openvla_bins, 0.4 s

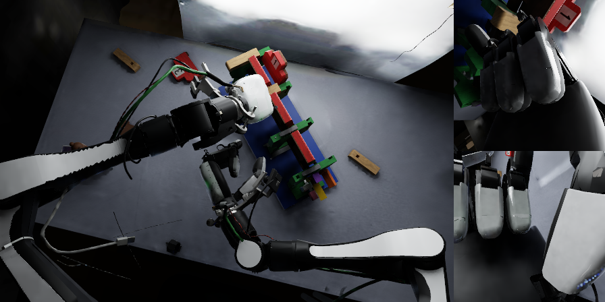R 48 7 853, 47 -36 80, 79 58 -20, 45, tips 43 108 72, 47 37 78, 26 78 11, 41 75 -2, 54 74 -18. L 12 -74 858, -4 54 84, 82 -47 34, 38, tips 39 -103 77, 40 -38 79, 23 -72 15, 36 -75 1, 52 -72 -12. Camera 985, 0 -24 -97

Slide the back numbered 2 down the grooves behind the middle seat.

128 128 128 128 128 128 136 128 128 128 128 128 128 128 128 128 128 128 128 128 128 128 101 132 151 128 117 115 155 128 126 128 128 131 129 128 128 128 128 128 128 128 128 128
